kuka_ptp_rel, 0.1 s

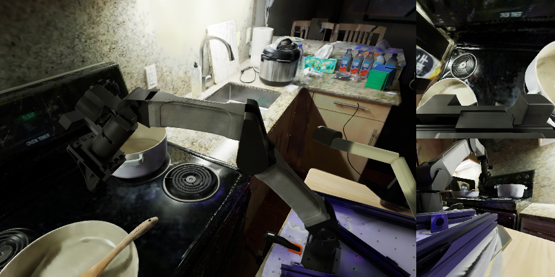R joints 20 134 139 -53 -5 13, 528 224 202, 59 32 -74, 23 -95 -22, 46. Camera 65 471 629, 42 -72 -55, -86 -51 0

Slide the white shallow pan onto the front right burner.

PTP_REL {A1 0.19, A2 0.45, A3 0.39, A4 -0.43, A5 -0.87, A6 -0.45}
GRIP(45.8)
